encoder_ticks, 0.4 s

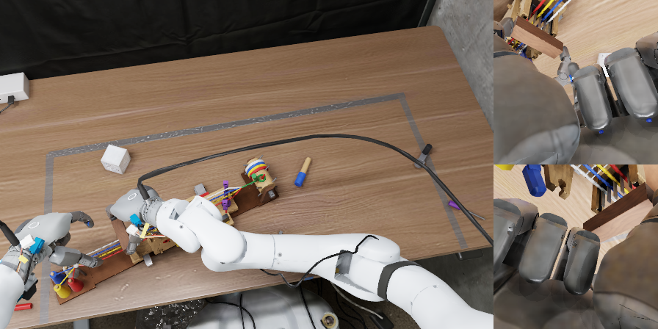R joints -12 -3 -73 -97 -49 -39 47, 440 279 133, -12 15 -98, -95 -30 7, 73, tips -72 -121 234, -71 -211 234, -30 -145 134, -9 -147 131, 10 -153 122. L joints 97 55 -41 -127 14 0 -45, 402 344 200, -8 -25 -96, 97 20 -14, 78, tips -72 124 225, -72 217 225, -30 153 127, -9 155 123, 10 161 115. Camera 47 80 1131, 46 -9 -88, -19 -98 0
1916,2015,1217,948,1495,1599,2578,73,-72,-121,234,-71,-211,234,-30,-145,134,-9,-147,131,10,-153,122,3146,2669,1585,604,2204,2043,1532,78,-72,124,225,-72,217,225,-30,153,127,-9,155,123,10,161,115

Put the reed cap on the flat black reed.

1902,2008,1206,950,1486,1603,2550,30,-72,-121,234,-71,-211,234,-30,-145,134,-9,-147,130,10,-154,122,3146,2669,1585,604,2204,2043,1532,80,-72,125,225,-72,217,225,-30,153,127,-9,155,123,10,161,115
